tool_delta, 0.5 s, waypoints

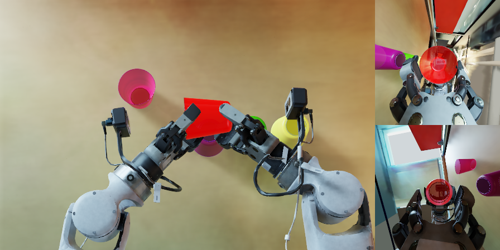R 63 974 221, -77 10 63, 1 99 -15, 84. L 12 976 218, 67 11 74, 0 -99 14, 81. Camera 1174, 0 98 21, 100 0 0

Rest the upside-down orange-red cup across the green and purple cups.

R500501500500500500442 L500501500500500500459
